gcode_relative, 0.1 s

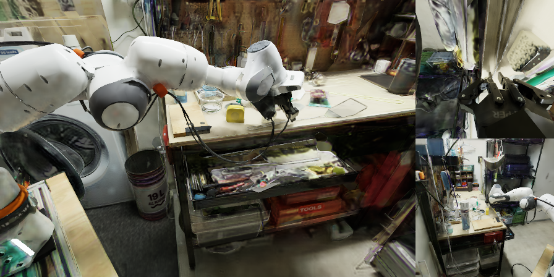R 900 -258 25, 54 -17 -82, 44 89 10, 24. Camera 164 -584 413, 55 62 -55, 74 -67 -2

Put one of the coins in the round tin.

G91 G1 X-2.1 Y0.4 Z13.6 A0.4 B0.4 C0.0 S23.3
